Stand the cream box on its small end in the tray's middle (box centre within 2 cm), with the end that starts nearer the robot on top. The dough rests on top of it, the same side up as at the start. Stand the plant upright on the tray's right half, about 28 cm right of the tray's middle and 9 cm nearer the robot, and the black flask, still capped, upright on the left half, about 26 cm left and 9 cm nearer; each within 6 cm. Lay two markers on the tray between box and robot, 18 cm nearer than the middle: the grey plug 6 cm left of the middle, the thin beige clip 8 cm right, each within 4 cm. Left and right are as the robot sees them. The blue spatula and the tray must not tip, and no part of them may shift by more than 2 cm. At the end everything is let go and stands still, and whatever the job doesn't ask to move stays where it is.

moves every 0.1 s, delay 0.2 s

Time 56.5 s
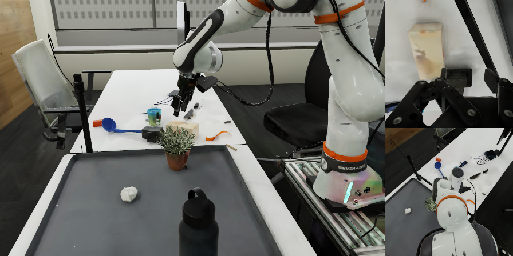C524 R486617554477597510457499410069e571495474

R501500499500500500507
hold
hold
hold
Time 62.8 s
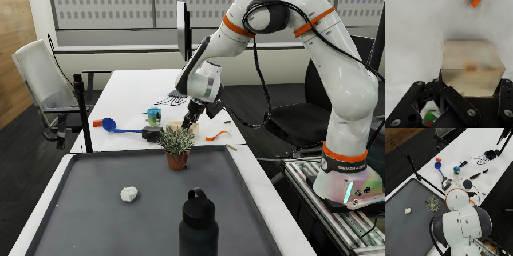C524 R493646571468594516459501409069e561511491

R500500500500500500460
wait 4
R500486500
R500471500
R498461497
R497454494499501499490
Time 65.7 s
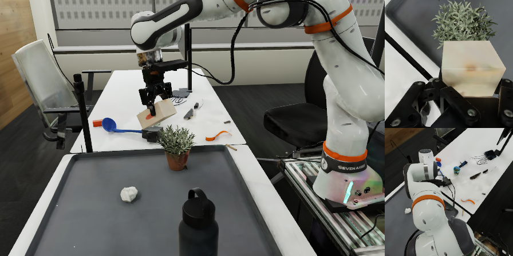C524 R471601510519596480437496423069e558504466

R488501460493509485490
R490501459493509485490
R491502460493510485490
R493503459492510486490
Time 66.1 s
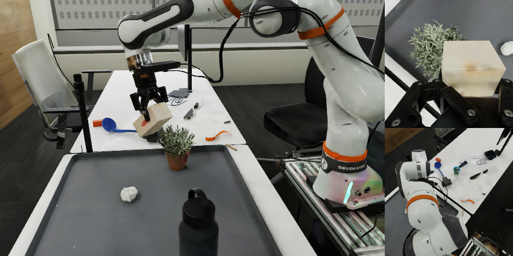C524 R469601498527592470432496426069e554508466

R494503458492509486490
R496504458492509486490
R498504457492509486490
R499505456492509485490
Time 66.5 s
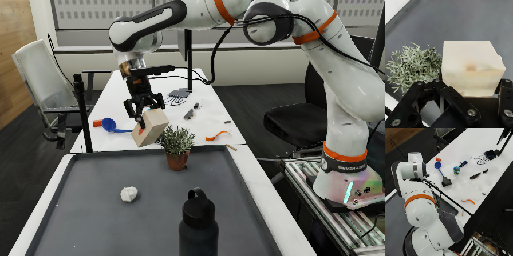C524 R468602482534583457426496432069e550513466

R500505457492508486490
R502507457491508486490
R504508457491508486490
R506508456491508486490
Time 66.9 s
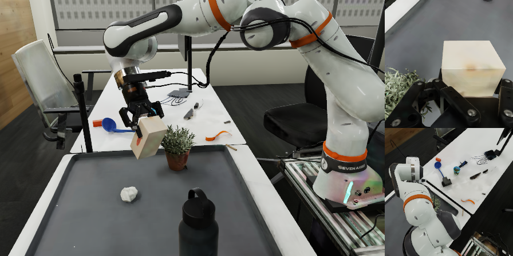C524 R468604469538576447422495437069e548516466

R505506469494506488490
R507506468493506488490
R509505465492507488490
R510506458490508487490
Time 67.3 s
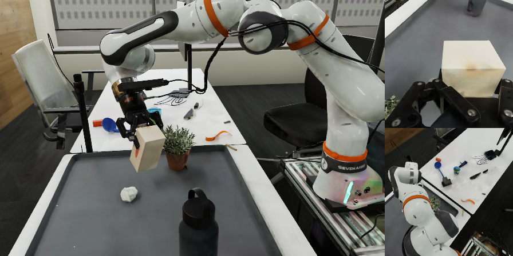C524 R468606457541567438419495442069e546519465

R510505466493507488490
R510507464492506487490
R509507462492507487490
R509508456490507487490
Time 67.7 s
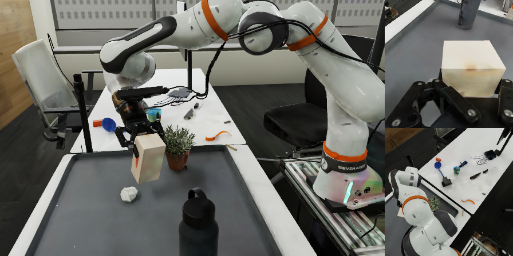C524 R470608444541557429415495447069e545520464

R508508466493506489490
R508509465492506489490
R507510463492507489490
R505508471494506490490
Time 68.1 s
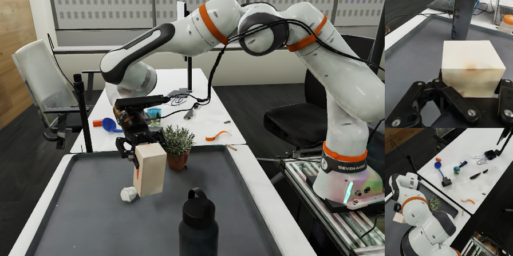C524 R472610433541545421413495451069e545520463

R504515475496505491490
R503521479497505491490
R502527485498504492490
R501530490500503493490
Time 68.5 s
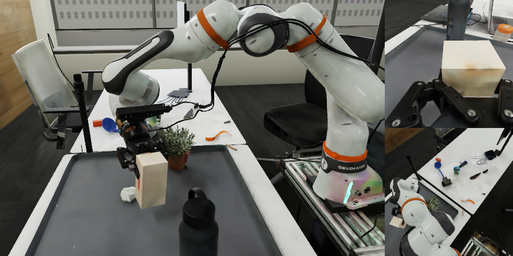C524 R474612425540538416411495455069e544521463

R500529495501501494490
R499522498501501495490
R498518500501500496490
R497515500501500497490
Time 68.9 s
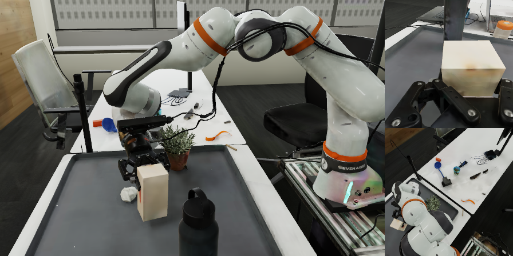C524 R475619421539535415409497458069e542524462

R497514501
R496514500
R496515500501500497490
R496516500501500497490
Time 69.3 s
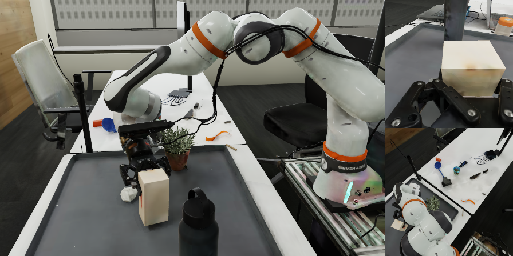C524 R475622422539535415409498458069e541526462

R496514500501500497490
R496511500500500497490
R496508500500499497490
R496506501501499497490
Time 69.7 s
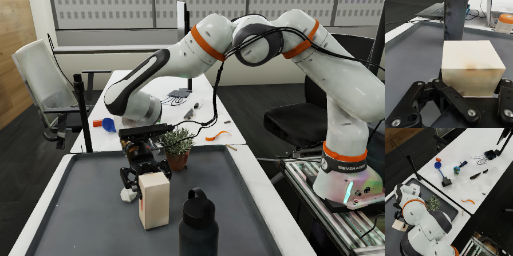C524 R475625421538535414409498458069e541527462

R496505501501499497490
R496505501501499497490
R497504501501500496490
R499503501501500496490
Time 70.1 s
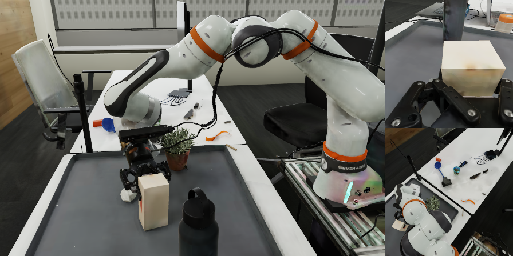C524 R474626421538535414409497458069e540528462

R500503501
R501503501
R501503502
R502503502
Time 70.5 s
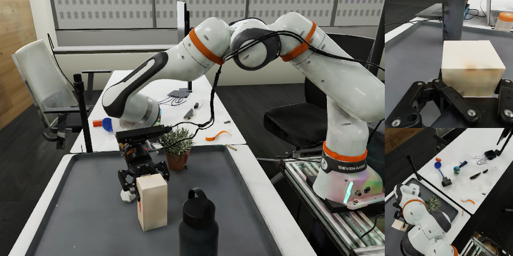C524 R474626421539534415409500458069e540530463

R502503501
R502503501
R502503501
R502503501500500500519
R502503501500500500519
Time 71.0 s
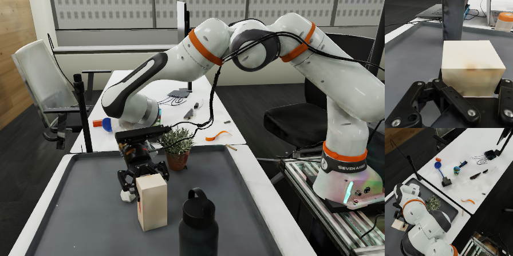C524 R473626421539534415409500458069e539530463

R502503501500500500519
R502501501500500500512
R500497500
R499494499
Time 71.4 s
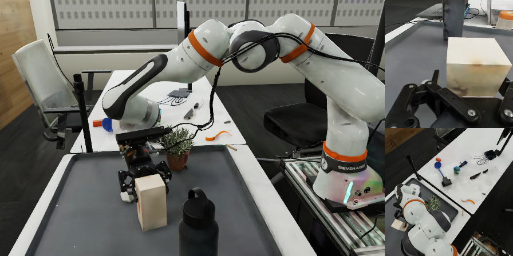C524 R474628422540534415409502458088e539531463

R499494499
R499494499
R499494499
R500495499
R501496499
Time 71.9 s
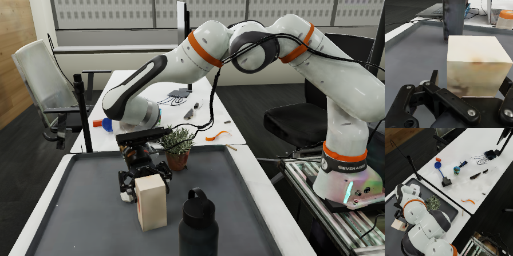C524 R474628422540534415409501458088e539531463

R501498499
R496495512
R491491524
R490490527
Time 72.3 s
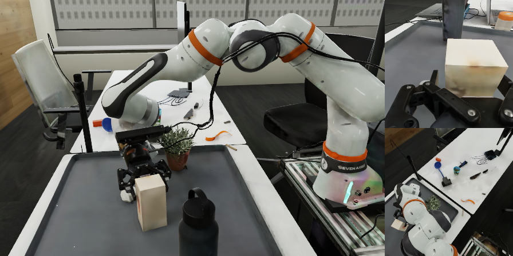C524 R473626422539534415409500458088e539531463

R485488536
R483489540
R486494534502498498500
R485500531506497499500
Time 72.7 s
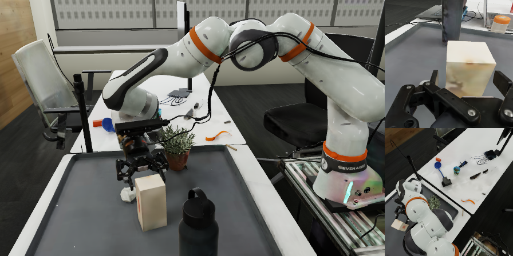C524 R470621429538534414409498459088e540531466

R485505528509496501500
R484510523515495503500
R483513520519494505500
R483517517523494508500
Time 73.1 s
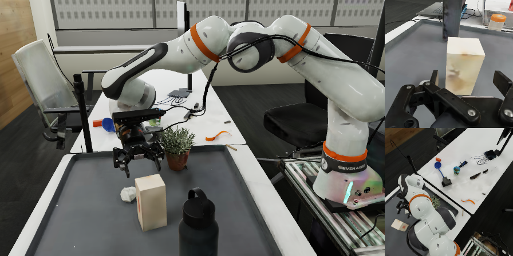C524 R466618438537538415409497459088e539532469

R482519514525495509500
R484518511526495511500
R485515512526495511500
R487513513525495512500
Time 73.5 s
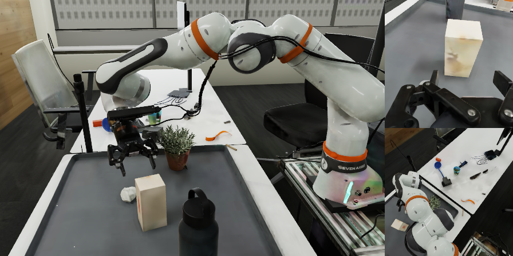C524 R462622442538556426412498453088e539531466

R490513514525496512500
R491513515524496512500
R493513515524496513500
R493512514523495513500
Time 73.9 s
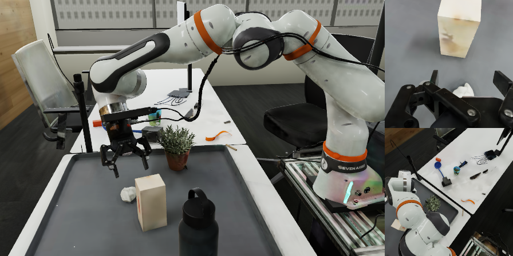C524 R456625445533576444414499448088e541526459

R495512514522495513500
R498509511516497510500
R500508510514497508500
R500507511513498508500
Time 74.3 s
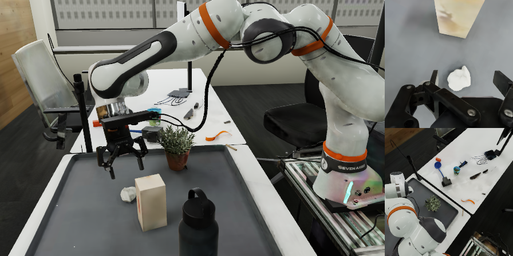C524 R452628448523591465417499444088e545520451

R498507512513498508500
R499506510512498507500
R499505508512498507500
R498505508512498507500
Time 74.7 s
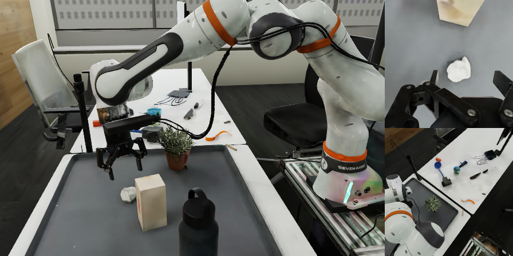C524 R450630450518595474419499442088e547517447

R499504507510499506500
R501502505507500504500
R503501504504500502500
R503500505503501501500
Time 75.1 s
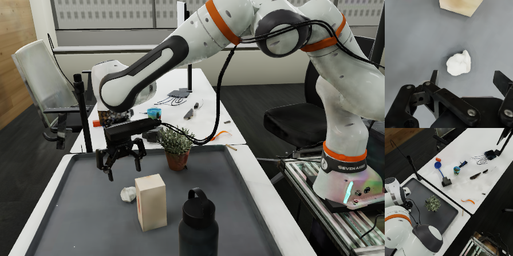C524 R449631451512598483420499440088e549516444

R502500505503501501500
R501500504503501501500
R502501502
hold
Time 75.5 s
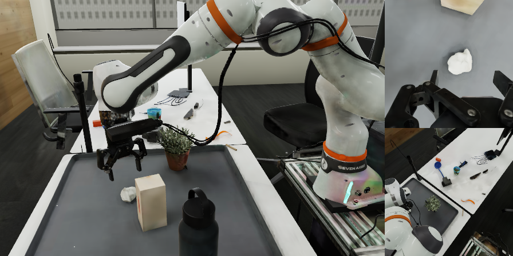C524 R449631453511598485420500440088e549515444

hold
hold
hold
hold
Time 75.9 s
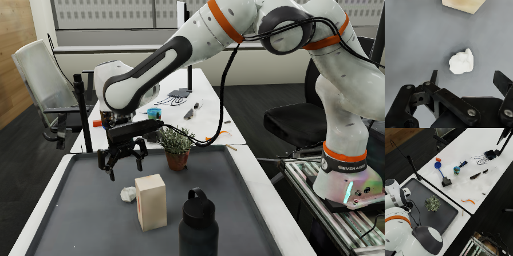C524 R450631452511599486420500440088e550514444

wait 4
R500508497
R501517495
R501525494
R501530493
R499530494
R498528494
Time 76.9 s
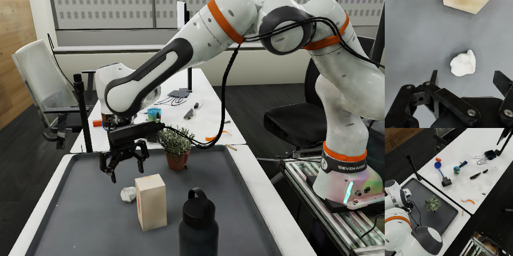C524 R451634452511599487420501440088e550514443

R497524494
R496521494
R496518494
R495517494
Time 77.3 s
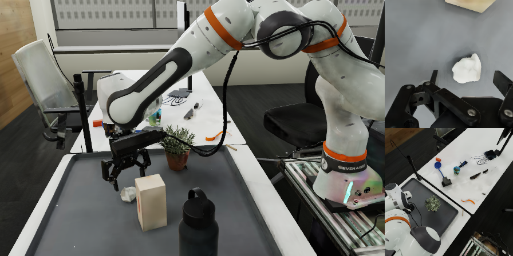C524 R452641451511599489420502440088e548517442

R495517494
R495517494
R495515495
R495513495
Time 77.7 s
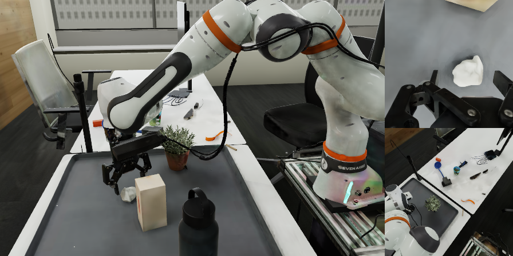C524 R452643451511599489420502440088e548518442

R495510495497500501500
R495508495497500501500
R495508495497500501500
R495508496497500501500
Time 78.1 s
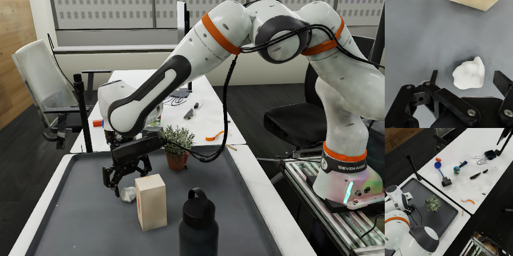C524 R453644451511599489420502440088e547519442

R495507497
R496506499
R496503500
R496500500
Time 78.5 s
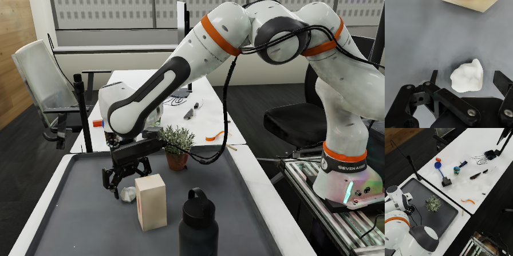C524 R452646450511599487420501440088e547519442

R496499500
R498498499
hold
hold
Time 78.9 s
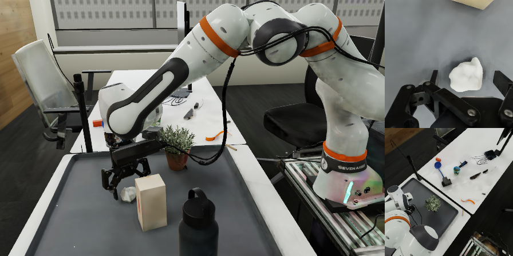C524 R451647450510599487420500440088e546520442

hold
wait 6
R501500500500500499460
R501500500500500499460
R500499501500500499460
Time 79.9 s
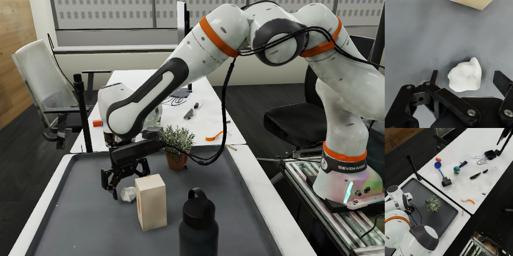C524 R451647450510599486420500440085e546520442

R499499501500500500460
R499499501500500500460
R499500502500500500460
R499501501500500500460
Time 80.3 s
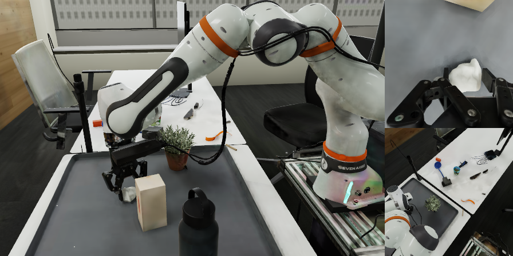C524 R452646450511598486420500440048e546520442

R500501501501500500460
R500501501501500500460
R500501501501500500460
hold
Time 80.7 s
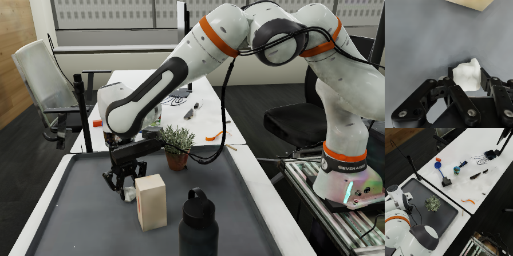C524 R451646450511598486420500440045e546520442

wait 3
R496492505
R493483510
R492474511
R493467510
R496452508
R499438505
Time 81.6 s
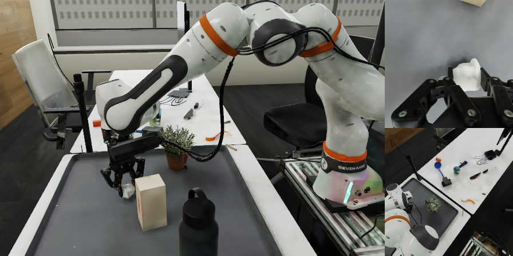C524 R449643452510599487421500439045e546520443

R501424504
R502416503
R505422501
R508432499
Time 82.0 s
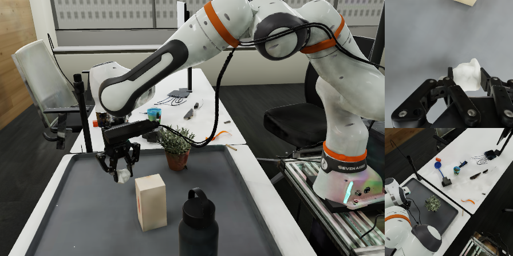C524 R446626454510599488421501439045e549515445

R515449491
R521462483
R529476473
R537486464
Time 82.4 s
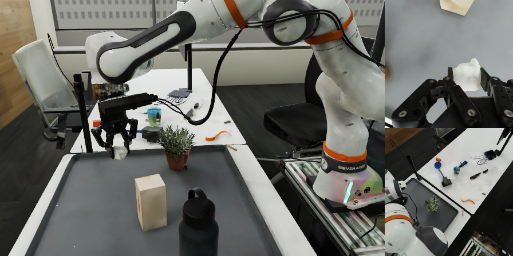C524 R446611454510599487421500439045e554509446

R535491469
R536494469
R537494469
R539495466
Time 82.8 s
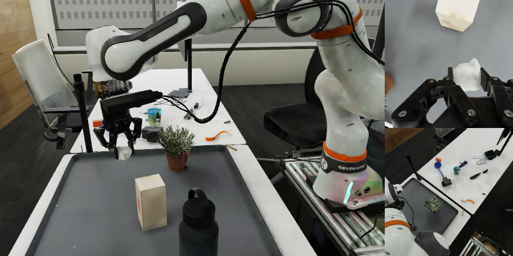C524 R453608443512598488421502439045e559504443

R534494472
R535493470
R535493469498501502490
R535493469498501502490
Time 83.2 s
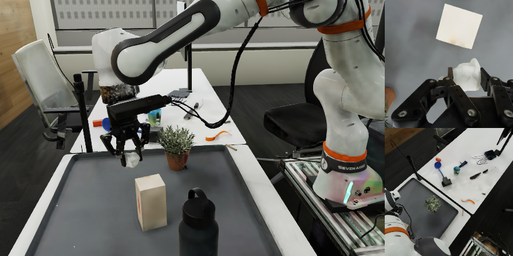C524 R460608435513598488421503439045e564500442

R531493474
R529495478
R526497482
R523498484
